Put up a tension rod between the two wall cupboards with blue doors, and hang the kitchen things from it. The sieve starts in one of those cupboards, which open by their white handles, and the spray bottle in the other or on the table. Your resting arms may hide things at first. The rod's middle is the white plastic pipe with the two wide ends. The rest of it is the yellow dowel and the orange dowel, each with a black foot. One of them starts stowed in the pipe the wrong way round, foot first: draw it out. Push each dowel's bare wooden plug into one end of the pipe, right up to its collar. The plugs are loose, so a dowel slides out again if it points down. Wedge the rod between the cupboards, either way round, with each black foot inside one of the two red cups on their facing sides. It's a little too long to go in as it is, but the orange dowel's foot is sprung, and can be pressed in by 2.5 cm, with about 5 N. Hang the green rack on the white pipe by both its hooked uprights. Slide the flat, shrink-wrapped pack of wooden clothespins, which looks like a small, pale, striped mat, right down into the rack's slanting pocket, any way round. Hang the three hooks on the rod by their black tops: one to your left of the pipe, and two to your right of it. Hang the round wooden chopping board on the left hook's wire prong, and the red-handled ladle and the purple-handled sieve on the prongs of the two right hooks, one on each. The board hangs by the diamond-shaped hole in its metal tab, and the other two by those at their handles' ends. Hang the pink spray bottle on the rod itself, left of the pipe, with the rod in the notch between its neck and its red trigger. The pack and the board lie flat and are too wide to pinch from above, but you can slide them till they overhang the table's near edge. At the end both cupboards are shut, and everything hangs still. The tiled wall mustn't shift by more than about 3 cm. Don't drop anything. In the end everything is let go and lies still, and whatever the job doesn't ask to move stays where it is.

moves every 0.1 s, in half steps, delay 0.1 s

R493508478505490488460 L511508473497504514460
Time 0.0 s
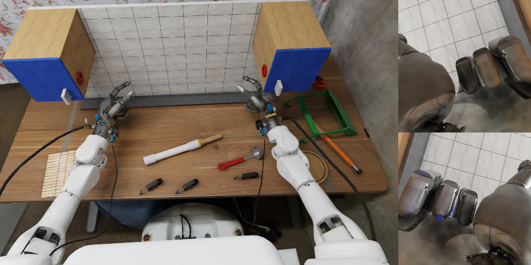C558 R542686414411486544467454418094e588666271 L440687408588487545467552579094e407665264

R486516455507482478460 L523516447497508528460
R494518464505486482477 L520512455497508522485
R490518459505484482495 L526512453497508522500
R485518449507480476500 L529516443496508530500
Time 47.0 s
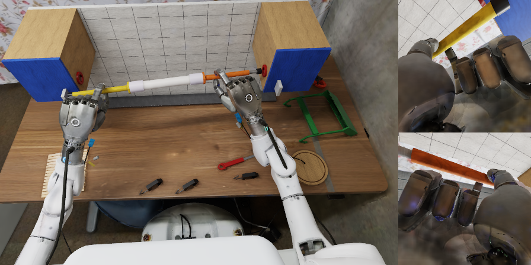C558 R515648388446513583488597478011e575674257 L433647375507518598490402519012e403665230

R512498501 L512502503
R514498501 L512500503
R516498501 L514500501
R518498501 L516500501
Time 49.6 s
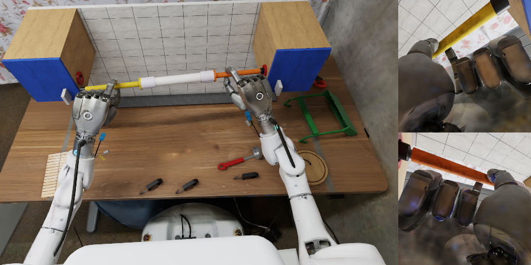C558 R523648391449513585488597478011e577673257 L441647380512518598491402519012e406667237

R496500508500506500491 L495502526500506500490
R496500508500506500491 L493500526
R496502506 L495502522500504500490
R498502506498504500491 L495502518
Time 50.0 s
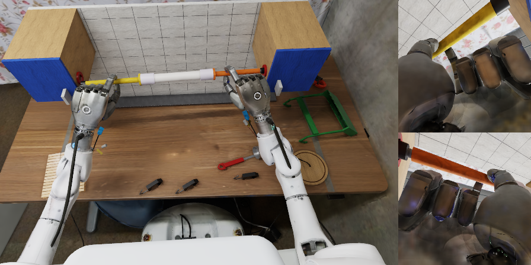C558 R523647392453512587487597479011e575674257 L440647384515518597491402520012e405667242

R498502506 L495502518500504500490
R496500504500502502491 L495502514
R496502504500504500491 L495502514
R498502506 L495502516498502500490
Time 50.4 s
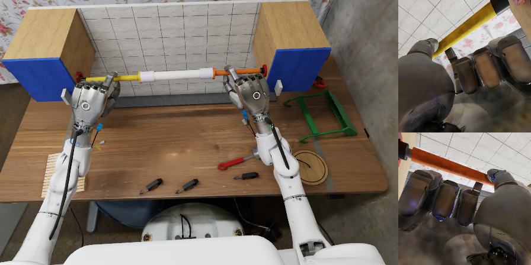C558 R523647392455512588486597479011e574674256 L440647387517518597492402520012e404667245

R498500504 L497502512
L498502506
L496502504
L496502502
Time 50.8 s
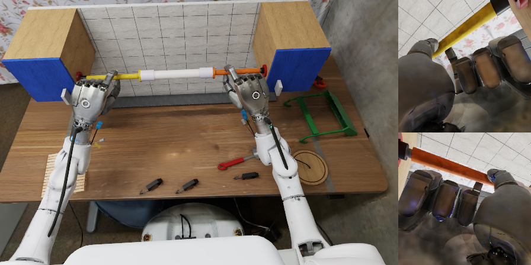C558 R523647393455513588486597479011e574674256 L439647388518519597492402520012e404666247

L496502502
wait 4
L498500502
R498500500
R498500500 L498500502
R496500500 L496500502
R494500500 L494500500
R494500500 L494500500
R490500499 L490500499
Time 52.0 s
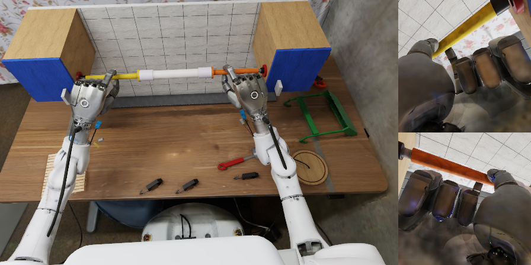C558 R522648393455513589486597479011e573674257 L438647388518519597492402520012e403666247

R486500499 L486500499
R490500499 L490498499
R496500500 L496498500
hold
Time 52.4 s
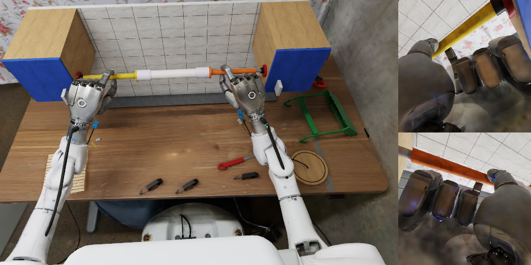C558 R520648393455513589486597479011e572675257 L437647388518519597492402520012e403666247

hold
R500500500500502500528 L500500498500502500527
R500500500500502500528 L500500498500502500527
R500500498500500500521 L500500500502500500520
R500504498 L492498504
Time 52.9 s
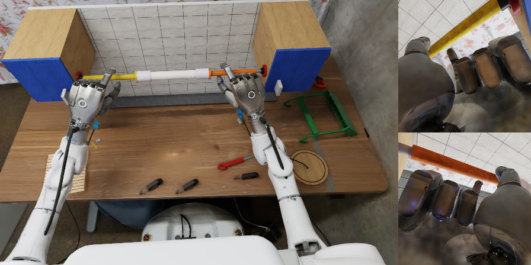C558 R520647393456512589486597480033e572675257 L438647388519518596493402520034e402666247

R500504500 L492500504
L494502502
L496500502
R513498475 L491494474
